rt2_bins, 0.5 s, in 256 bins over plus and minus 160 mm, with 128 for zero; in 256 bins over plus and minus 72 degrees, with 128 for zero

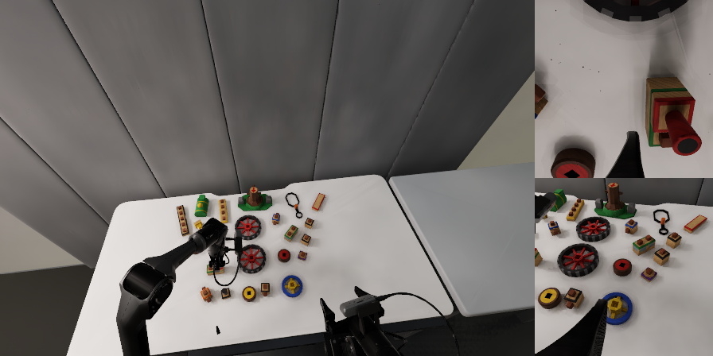R 111 -244 270, 85 22 -47, 21 -97 -8, 100. L 333 122 92, 1 13 -99, -100 -2 -1, 53. Camera -75 -47 1007, 65 -4 -76, -9 -100 -3

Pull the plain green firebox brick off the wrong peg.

0 128 128 128 128 128 128 0 128 130 121 128 128 128 119
